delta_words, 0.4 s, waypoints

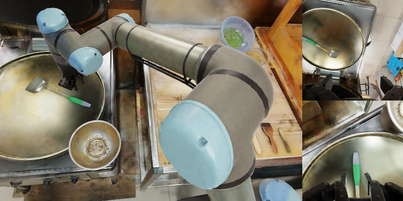R -214 681 433, 0 100 0, -40 0 -92, 34. L -530 337 182, -12 87 48, -97 0 -24, 87. Camera 830, 10 87 49, 99 -12 0

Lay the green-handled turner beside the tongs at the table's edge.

R left 54 down 83 away 11 ccw 4 close 1
